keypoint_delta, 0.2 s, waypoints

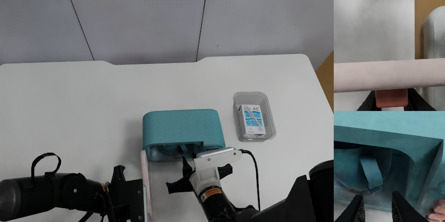R 61 617 201, -27 54 80, 95 3 30, 22. L -68 621 86, 50 87 0, 10 -6 -99, 19. Camera 720, 0 87 49, 100 0 0

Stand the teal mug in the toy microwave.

R511496480510509498502507494 L500501500501500505501500496
